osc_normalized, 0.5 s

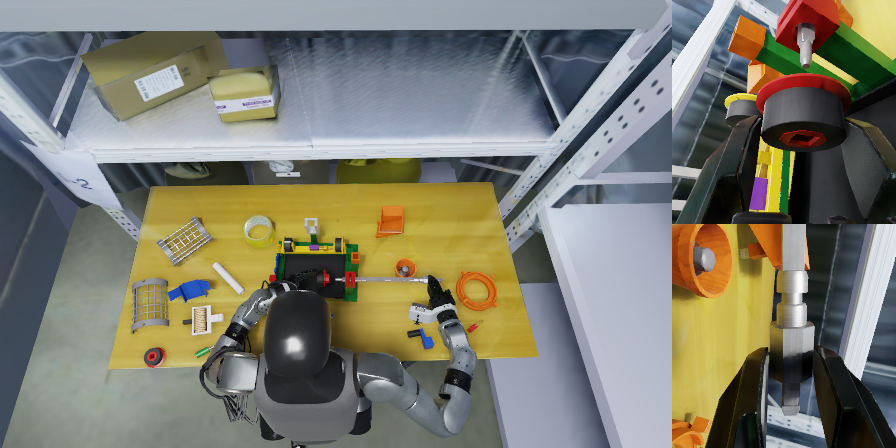R 255 -319 136, 94 18 -29, 27 9 96, 22. L 272 -13 102, 42 -90 -14, -51 -10 -85, 44. Camera -82 -38 1116, 46 -2 -89, 0 -100 2

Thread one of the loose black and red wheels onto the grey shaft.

[0.000, 0.000, 0.000, 0.000, 0.000, 0.000, 1.00, -0.001, -0.002, 0.003, 0.001, -0.005, 0.000, 0.02]
